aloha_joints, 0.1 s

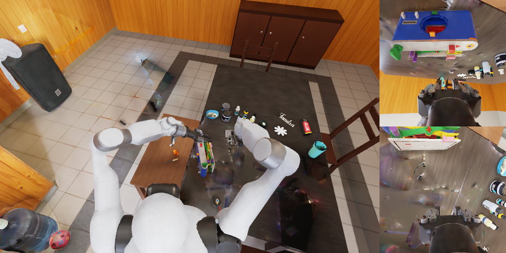R joints -97 -64 32 91 56 -8 -39, 567 -400 152, 33 -16 -93, 94 5 32, 36. L joints -53 -77 102 -76 73 1 -35, 557 -204 211, 8 -86 -51, 99 11 -2, 28. Camera -119 -62 1162, 63 -1 -77, 1 -100 2
[-0.921, -1.341, 1.788, -1.328, 1.272, 0.023, -0.602, 0.32, -1.689, -1.115, 0.560, 1.582, 0.978, -0.141, -0.677, 0.40]

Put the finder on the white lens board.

[-0.921, -1.341, 1.788, -1.328, 1.272, 0.023, -0.602, 0.33, -1.820, -1.069, 0.476, 1.489, 0.785, -0.200, -0.459, 0.40]
